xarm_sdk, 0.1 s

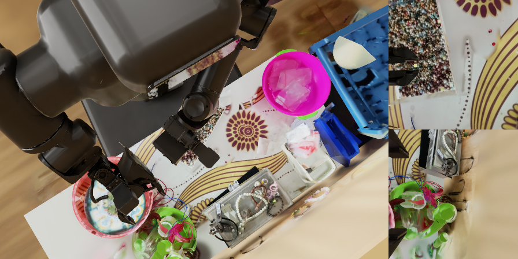R 244 -214 184, 78 15 -60, 17 -99 -3, 105. L 106 -28 40, 0 0 -100, 26 -97 0, 16. Camera 241 -74 1244, -12 8 -99, 55 84 0
right.set_servo_cartesian([244.0, -213.9, 184.2, -176.9, -52.9, 7.3])
right.set_gripper_position(850)
left.set_servo_cartesian([106.5, -28.4, 39.9, -179.9, -0.1, 14.9])
left.set_gripper_position(134)

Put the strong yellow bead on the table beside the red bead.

left.set_servo_cartesian([104.0, -28.3, 36.6, -179.7, -0.1, 15.1])
left.set_gripper_position(143)
